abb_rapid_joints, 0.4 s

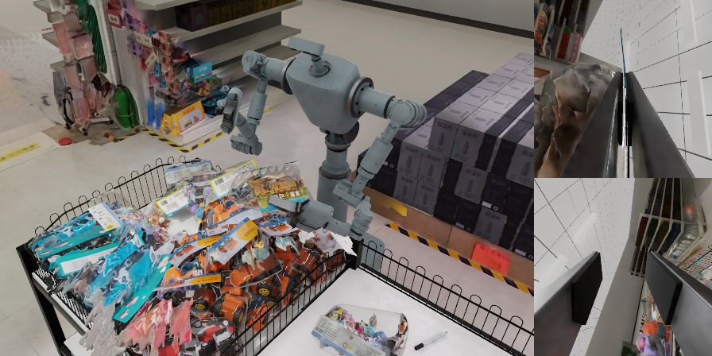R joints 151 -98 -96 -117 36 54 58, 527 -49 690, 77 60 21, 28 -2 -96, 43. L joints -141 -103 67 -100 -88 66 -45, 661 290 577, 61 -65 46, 6 61 79, 1. Camera 1531 1061 1458, -61 -56 -56, -67 74 0
T_ROB_R: MoveAbsJ [150.5,-98.4,-96.2,-117.2,35.6,53.9,58.2], vmax, fine, tool0;
T_ROB_R: g_MoveTo 43.1;
T_ROB_L: MoveAbsJ [-141.2,-102.9,66.8,-100.1,-88.2,66.0,-44.7], vmax, fine, tool0;
T_ROB_L: g_MoveTo 1.3;

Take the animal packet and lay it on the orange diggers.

T_ROB_R: MoveAbsJ [150.3,-98.6,-96.3,-117.3,35.0,54.0,58.3], vmax, fine, tool0;
T_ROB_R: g_MoveTo 43.9;
T_ROB_L: MoveAbsJ [-139.6,-100.1,70.0,-100.0,-91.1,62.9,-44.2], vmax, fine, tool0;
T_ROB_L: g_MoveTo 0.0;
